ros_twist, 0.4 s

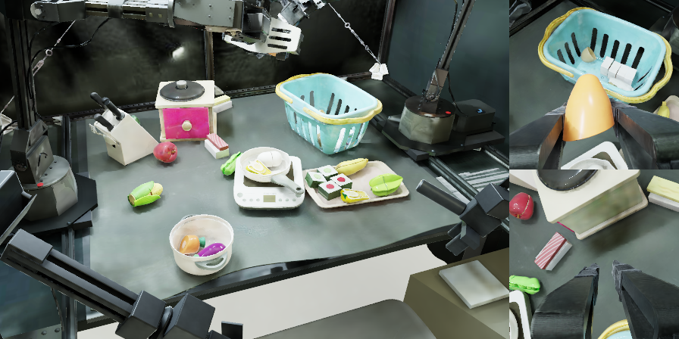R 230 -90 209, 16 72 -68, 78 -51 -36, 9. L -12 -42 302, 61 -60 -51, -70 -72 1, 26. Camera -880 302 635, 79 -27 -56, -32 -95 0

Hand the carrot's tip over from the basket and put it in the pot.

right_twist: {linear: {x: 0.001, y: 0.000, z: -0.001}, angular: {x: 0.00, y: 0.00, z: 0.00}}
right_gripper: {position: 0.008}
left_twist: {linear: {x: -0.196, y: 0.091, z: -0.134}, angular: {x: 0.65, y: 0.00, z: -0.50}}
left_gripper: {position: 0.007}
